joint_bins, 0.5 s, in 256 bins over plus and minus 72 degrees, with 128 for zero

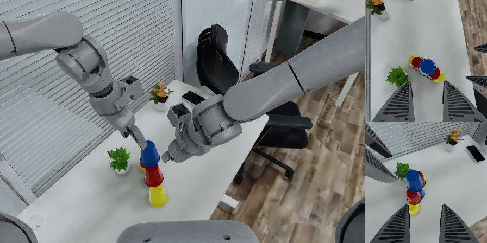R joints 66 -32 -133 -140 155 -4 -43, 428 23 274, 44 25 -86, 50 -87 0, 71. L joints -59 50 123 -109 -136 66 23, 471 151 297, 17 -15 -97, -65 -76 1, 71. Camera -56 3 899, 71 -1 -71, -2 -100 -2

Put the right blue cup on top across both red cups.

done
